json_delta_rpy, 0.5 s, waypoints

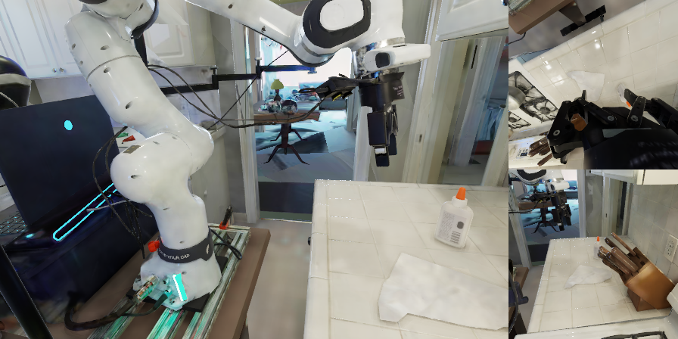R 434 92 229, 16 -14 -98, 36 93 -7, 88. Camera 308 -430 417, -26 89 -37, 96 25 -7

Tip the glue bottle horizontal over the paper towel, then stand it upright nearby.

{"arm": {"position": {"x": 153.9, "y": 86.7, "z": -53.4}, "rotation": {"roll": -1.5, "pitch": -14.7, "yaw": -15.2}}}
